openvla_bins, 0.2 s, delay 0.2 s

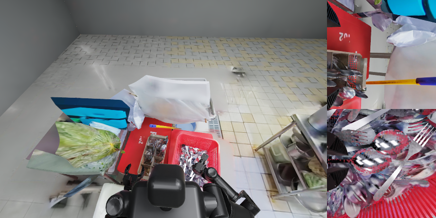R 292 559 1159, 8 58 81, 79 47 -41, 20. L -205 430 1022, 16 -59 79, 99 10 -12, 94. Camera 1337, -2 -63 -77

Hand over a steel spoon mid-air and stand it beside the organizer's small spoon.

127 131 129 128 128 128 53 128 128 128 128 128 128 255
